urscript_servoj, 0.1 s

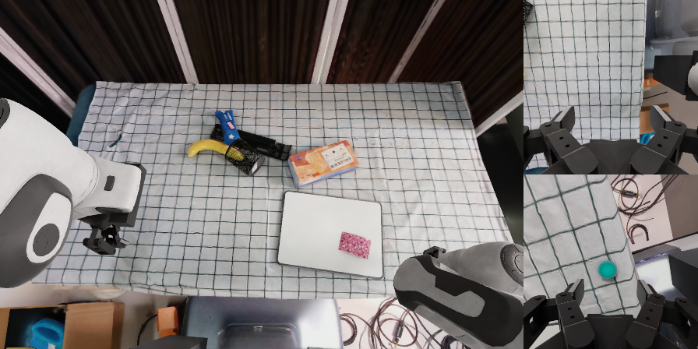R joints -12 -3 -18 -169 -1 166 30, 288 -413 59, 2 1 -100, -97 25 -1, 62. L joints 1 -41 -1 -153 -1 112 44, 331 249 313, 0 -1 -100, -100 -2 0, 85. Camera 203 -23 857, 40 4 -92, 7 -100 -1
servoj([-0.2152, -0.0560, -0.3125, -2.9451, -0.0110, 2.9001, 0.5228]) # right
rq_move(70) # right
servoj([0.0152, -0.7074, -0.0102, -2.6669, -0.0166, 1.9538, 0.7750]) # left
rq_move(0) # left

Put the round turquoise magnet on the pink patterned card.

servoj([-0.1900, 0.0726, -0.2998, -2.9041, 0.1208, 2.9757, 0.4283]) # right
